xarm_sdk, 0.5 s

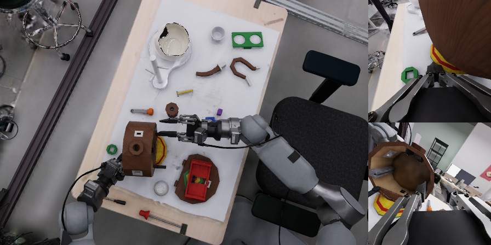R 515 -275 160, 82 57 -1, 50 -71 50, 38. L 577 -125 9, 13 -75 -65, -98 -17 0, 0. Camera 399 -233 1037, 8 -11 -99, -78 -62 1
right.set_servo_cartesian([515.3, -275.1, 159.9, 90.7, -60.1, 124.1])
right.set_gripper_position(325)
left.set_servo_cartesian([577.1, -125.3, 8.7, -179.9, -49.7, -80.1])
left.set_gripper_position(0)

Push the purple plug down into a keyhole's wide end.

right.set_servo_cartesian([508.7, -279.8, 160.7, 90.3, -60.0, 124.5])
right.set_gripper_position(336)
left.set_servo_cartesian([577.1, -125.3, 8.8, -179.8, -49.7, -80.1])
